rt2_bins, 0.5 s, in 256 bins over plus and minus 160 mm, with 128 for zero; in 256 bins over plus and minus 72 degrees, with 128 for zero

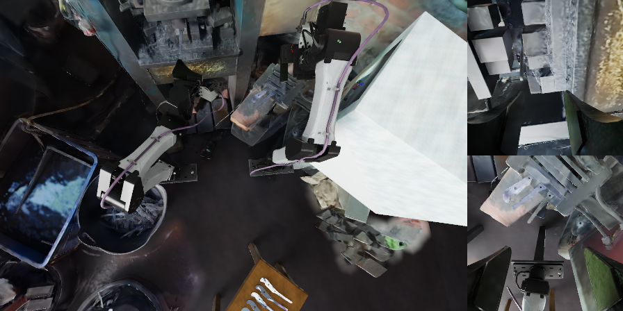R 273 -270 750, 44 2 -90, 0 -100 -2, 87. L 363 121 705, 98 -19 -11, -11 5 -99, 46. Camera -82 0 1335, 16 -6 -98, -9 -100 5

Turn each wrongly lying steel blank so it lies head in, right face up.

0 128 128 128 128 128 128 0 128 128 128 128 128 128 124
